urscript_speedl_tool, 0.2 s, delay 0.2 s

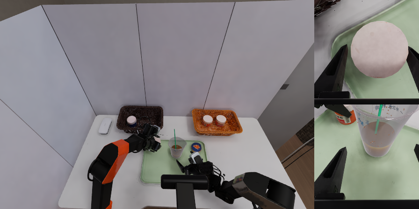R 129 760 355, -46 34 82, 87 0 49, 90. L -32 810 470, 29 84 46, 85 0 -53, 74. Camera 858, -2 71 70, 100 2 0

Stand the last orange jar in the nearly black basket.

speedl(in_tool([0.000, 0.000, 0.000, 0.00, 0.00, 0.00]), a=5) # right
rq_move(19) # right
speedl(in_tool([-0.017, -0.001, 0.024, 0.00, 0.14, 0.00]), a=5) # left
rq_move(57) # left
